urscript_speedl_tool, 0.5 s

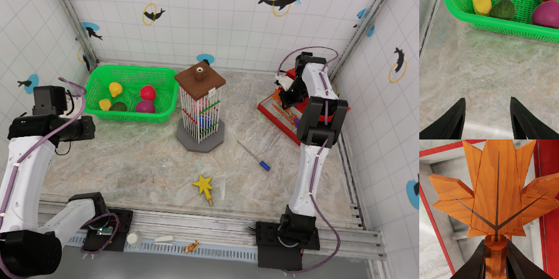R 334 766 632, -5 99 12, 89 -1 46, 15. L -371 630 418, -7 83 56, 99 0 13, 40. Camera 829, 2 85 52, 100 -2 0

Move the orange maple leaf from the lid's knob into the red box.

speedl(in_tool([0.002, -0.001, 0.001, 0.01, 0.01, 0.00]), a=5) # right
rq_move(233) # right
speedl(in_tool([0.000, 0.000, 0.000, 0.00, 0.00, 0.00]), a=5) # left
rq_move(149) # left
